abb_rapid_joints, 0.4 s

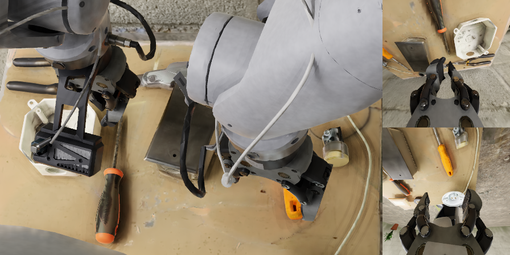R joints 22 -78 -56 -100 102 37 -2, 335 -106 106, 0 0 -100, -25 -97 0, 83. L joints -4 -79 38 -69 138 -32 40, 439 96 83, 2 0 -100, 21 98 0, 5. Camera -4 -180 979, 41 18 -89, 11 -98 -14
T_ROB_R: MoveAbsJ [22.5,-78.4,-56.1,-99.7,102.0,37.4,-2.3], vmax, fine, tool0;
T_ROB_R: g_MoveTo 82.8;
T_ROB_L: MoveAbsJ [-3.6,-79.4,38.4,-68.9,137.9,-31.6,39.7], vmax, fine, tool0;
T_ROB_L: g_MoveTo 5.5;

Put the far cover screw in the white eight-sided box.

T_ROB_R: MoveAbsJ [18.2,-85.5,-53.9,-87.3,101.7,39.7,3.6], vmax, fine, tool0;
T_ROB_R: g_MoveTo 83.9;
T_ROB_L: MoveAbsJ [-3.8,-71.2,38.8,-74.9,141.6,-30.1,39.1], vmax, fine, tool0;
T_ROB_L: g_MoveTo 0.0;
